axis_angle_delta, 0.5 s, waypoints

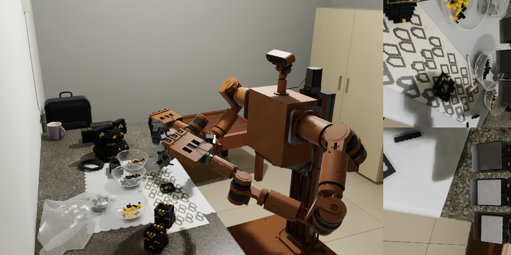R 489 -412 130, 3 6 -100, 64 76 7, 41, tips -134 -53 131, -139 -99 130, -118 -128 129, -95 -153 116. L 519 72 226, -23 -30 -93, 95 -28 -15, 78, tips -134 52 135, -170 140 128, -145 168 127, -119 192 115. Base. Head 0 24. Camera 1041 1318 868, -37 -86 -34, -92 40 0

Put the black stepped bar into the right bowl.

right position: 0.0 0.0 0.0; rotation: -0.10 -0.99 -0.07 0.1; gripper: 4.0; thumb: 0.0 0.0 0.0; index: 0.0 0.0 0.0; middle: 0.0 0.0 0.0; ring: 0.1 0.0 0.0
left position: 0.0 0.0 0.0; rotation: 0.48 -0.71 0.51 0.1; gripper: 7.7; thumb: 0.1 0.0 0.0; index: -0.1 0.0 0.0; middle: 0.0 0.0 0.0; ring: 0.0 0.0 0.0
base: 1.9 1.5 0.2
